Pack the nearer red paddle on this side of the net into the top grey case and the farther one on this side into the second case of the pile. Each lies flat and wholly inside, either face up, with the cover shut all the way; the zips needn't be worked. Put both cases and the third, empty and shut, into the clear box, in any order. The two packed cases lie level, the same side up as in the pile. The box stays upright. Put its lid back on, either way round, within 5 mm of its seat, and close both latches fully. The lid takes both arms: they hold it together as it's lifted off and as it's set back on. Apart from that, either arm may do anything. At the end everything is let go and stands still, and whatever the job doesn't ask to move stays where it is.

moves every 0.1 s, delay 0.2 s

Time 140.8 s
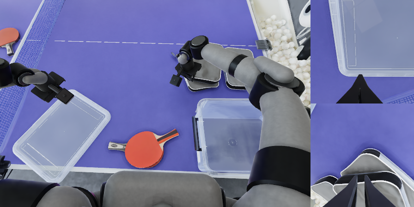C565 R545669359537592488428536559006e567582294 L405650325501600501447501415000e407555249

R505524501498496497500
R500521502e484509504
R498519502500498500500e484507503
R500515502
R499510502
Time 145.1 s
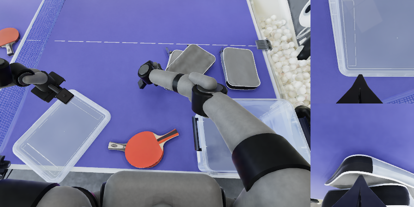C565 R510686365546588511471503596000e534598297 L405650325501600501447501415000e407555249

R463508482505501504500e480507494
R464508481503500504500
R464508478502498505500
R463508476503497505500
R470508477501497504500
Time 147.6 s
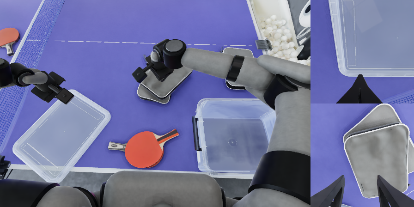C565 R506645347502600504442498582047e573575290 L405650325501600501447501415000e407555249

R500500497
R499500497
R499499497
R499499497
R499499498
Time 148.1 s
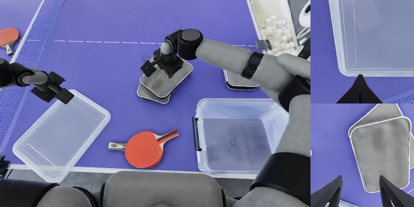C565 R511641348500600502442498581050e578573287 L405650325501600501447501415000e407555249

hold
hold
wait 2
R490511501503501498487
R481523502507503496487
R474528504511503495493
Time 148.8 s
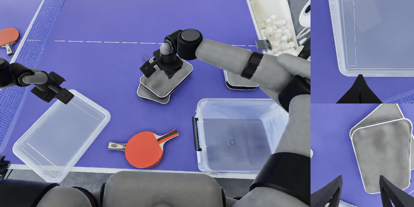C565 R511641347500600501441499581047e577573288 L405650325501600501447501415000e407555249

R481518505508502497500
R482517508508503497488
R482522511511505496488
R476528507512503496493
R479519503508501498500
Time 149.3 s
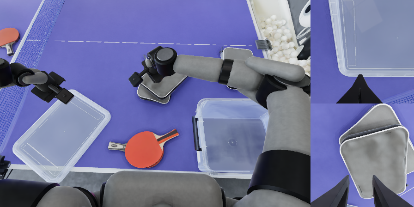C565 R500654349510598515445493583023e566579293 L405650325501600501447501415000e407555249

R481517506508502498488
R481521510511504496488
R475527506512504496493
R478518502508501498500
R481517505507501498490
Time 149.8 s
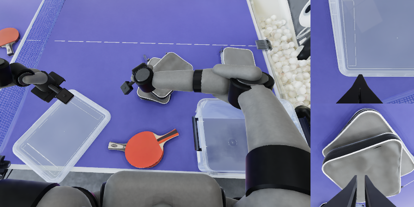C565 R490667350519594528448486584010e553586297 L405650325501600501447501415000e407555249

R485523509509503497490
R482528505509503497500
R483517501506501499500
R491512504504500500500
R499513507503501500500
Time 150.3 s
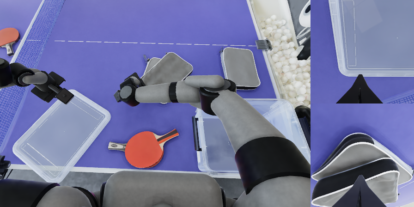C565 R483677350524591535449481584000e540595297 L405650325501600501447501415000e407555249

R503517505
R500514503
R497510503
R499505504
R501505504
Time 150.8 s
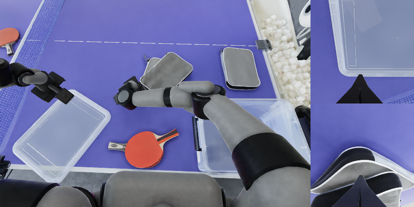C565 R481684351525590536450480585000e536600296 L405650325501600501447501415000e407555249

R501505505
R501506505
R500506505
R501508504
R502508502
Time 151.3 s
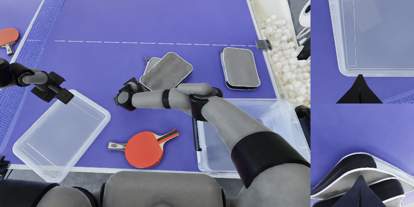C565 R481686351525589537450479584000e535602296 L405650325501600501447501415000e407555249

R503506500
R503506500
R503506500
R503506500
R503505500
R503505500
R503506500
R503506500
R503505500
R503505500
R503505500
R503505500
R503506500
R501506494
R498506489500499500500
R492506476501494501500
R487506465500489503500
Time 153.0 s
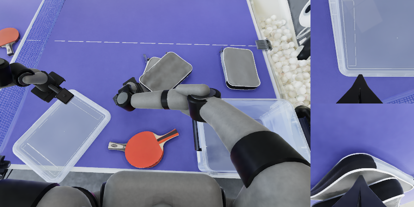C565 R480686352525589539450477584000e534603296 L405650325501600501447501415000e407555249

R490507470499491502500
R496507472499492501500
R497507468500491501500
R497507468499492501500
R499507468499492501500
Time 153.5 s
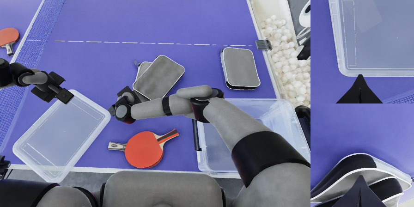C565 R473686339515588545439473574000e537603295 L405650325501600501447501415000e407555249

R501507465499490501500
R501507468499490501500
R504507469499491500500 L513499506500508498500
R506507467499490500500 L527497512501516496500
R507507465499489500500 L536496518502520495500
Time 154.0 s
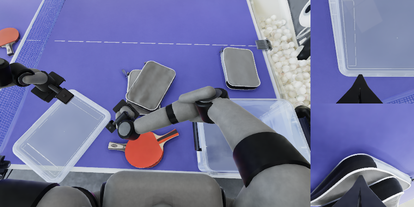C565 R469686324503588547428470562000e541603295 L405650325501600500446501416000e408555250

R508507469499490499500 L536496520502520495500
R509507482499495499500 L534497518501520495500
R508507493 L534498517501519495500
R510492499498500498500 L532498515501517495500
R512477500497500498500 L529498514501516496500
